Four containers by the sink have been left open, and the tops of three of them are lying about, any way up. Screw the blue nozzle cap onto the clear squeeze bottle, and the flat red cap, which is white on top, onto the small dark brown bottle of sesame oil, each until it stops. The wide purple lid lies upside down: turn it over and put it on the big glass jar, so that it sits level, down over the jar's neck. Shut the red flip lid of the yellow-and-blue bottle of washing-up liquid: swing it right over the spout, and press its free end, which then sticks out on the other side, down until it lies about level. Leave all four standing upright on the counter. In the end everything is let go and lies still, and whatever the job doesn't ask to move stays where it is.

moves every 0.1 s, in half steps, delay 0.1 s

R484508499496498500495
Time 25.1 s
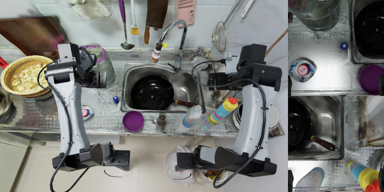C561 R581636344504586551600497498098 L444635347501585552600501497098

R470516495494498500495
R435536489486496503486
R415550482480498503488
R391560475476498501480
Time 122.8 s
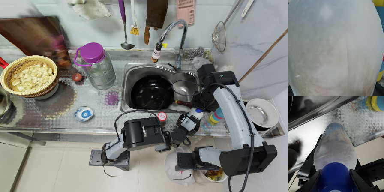C561 R563664326504600506592498461031 L566685327565502576576498435062

L488502511502488502490
L488502509502490502490
R500500500500504500515 L488502509502490502530
R500500500500504500515 L490502508502490502530
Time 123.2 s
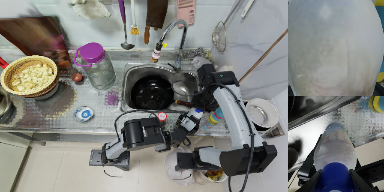C561 R563664326504600506592498460034 L565685327564502577577498436072

R500500500500502500511 L492502506502492502519
L496502502
hold
hold
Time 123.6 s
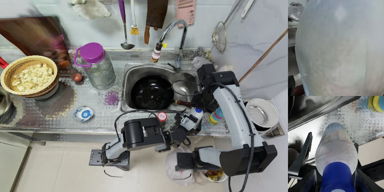C561 R563664326504600506591498460045 L564685328562502578578498438091

hold
hold
hold
hold
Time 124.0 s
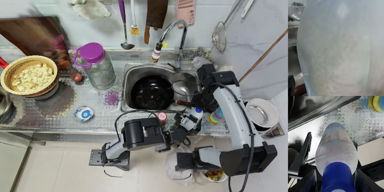C561 R563664326504600506591498460045 L564685328561502579579500439091

hold
hold
L500496490
L497492482
L487484467
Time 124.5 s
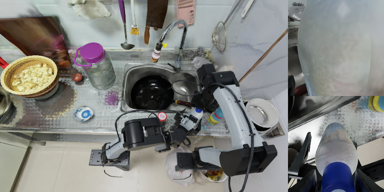C561 R563664326504600506591498460045 L564685328561502579579500439091

L480478459
L478470465
L479462473
L479466477
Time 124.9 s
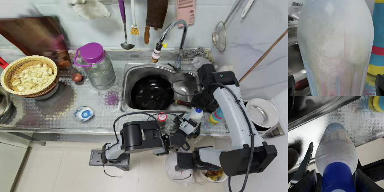C561 R563664326504600506591498460045 L562684323561502579579501439091

L481474477
L485474479
L485478481
L487480485
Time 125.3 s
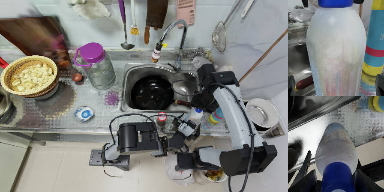C561 R563664326504600506591498460045 L560682320561502579579500439091

L487480485
L487480483
L487480483
L489482486
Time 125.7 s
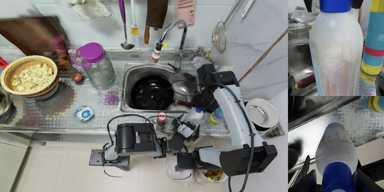C561 R563664326504600506591498460045 L559681318561502579579500439091

L492486490
L494488492
L496488492
L496488492
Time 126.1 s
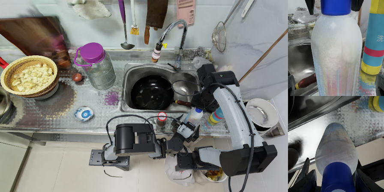C561 R563664326504600506591498460045 L558680318561502579579501439091

L498488494
L496492494
L496492494
L498492496
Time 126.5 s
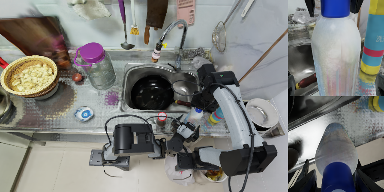C561 R563664326504600506591498460045 L558680318561502579579500439091

L498496498
L498496498
L498496496
L498496498
L498494498
L500496498
L500494498
L500496498
L500494498
L500494498
L498494498
L500494498
L500494498
L500494498
L500494498
L500494496
R500494500 L494484500498508502492
R500486500 L488478505498514506492
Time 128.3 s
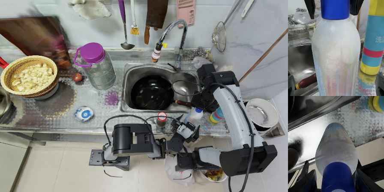C561 R563663326504600507591499460045 L557679317562504578578502438085

R500464502508500500500 L477456515496536510471
R500450502514500501500 L471442523495554516474
R510434504524500501495 L472438545493578514461
R520424501532498501495 L484440547491598512472
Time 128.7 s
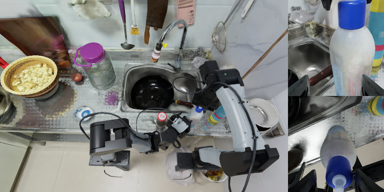C561 R563656327503599513591502459043 L549671325572513568568507427043

R546418498536492496479 L514476551490616510478
R568420497534484491482 L548492544490630504490
R590426496529474485476 L590500542490640494495
R600432498525464479484 L608520541490644490500
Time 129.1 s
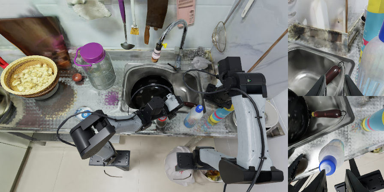C561 R577640327509593536591507459008 L554672343594525523523502403021

R580458498515460481487 L629532514491644482513
R556482502509458486495 L636530490493638472513
R522516509500464494500 L625522466494620464537
R503536516496472500500 L610516463496604462531
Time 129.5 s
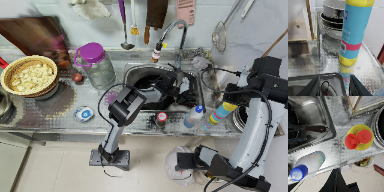C561 R588636326513590542595501470000 L575680350594518470470495405050

R491546512492480506500 L590516450497582470532
R492544508492488508500 L574516447499562474519
R492530506494492506500 L552510450501540480510
R494522504496494506500 L542512456498526490500
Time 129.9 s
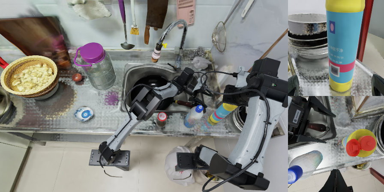C561 R587640327509591540597501476000 L591683344580507440440500420083

R494516502498496506500 L529514469496516496500
R494516502498494506500 L521516479496510500500
R494516502498496504500 L510518490496506500500
R496516502498496504500 L502518496496504500500
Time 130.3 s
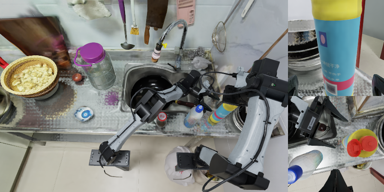C561 R587641327509591540597501477000 L595682339577506437436503423083

R496514502498496504500 L500520498494504502500
R496514502498496504500 L500524498492504504500
R496514502498496504500 L500524498494504504500
R496514502498496504500 L498524498494504504500
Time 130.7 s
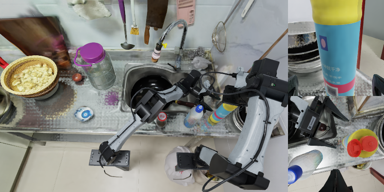C561 R587641328509591539597501477000 L596681340577506437437503423083

R496514502498496504500 L498524498494504504500
R496514502498496504500 L500524498496504502500
R496510502 L500524498496504502500
R496506502 L500524498496504502500
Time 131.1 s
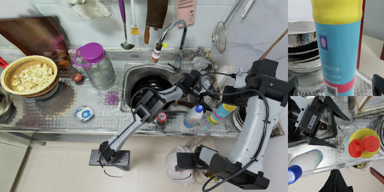C561 R587642328507592539598501478000 L595682340577506437437502423083

L500524498496504502500
L500524498496504502500
L500518498496504502500
L498508498
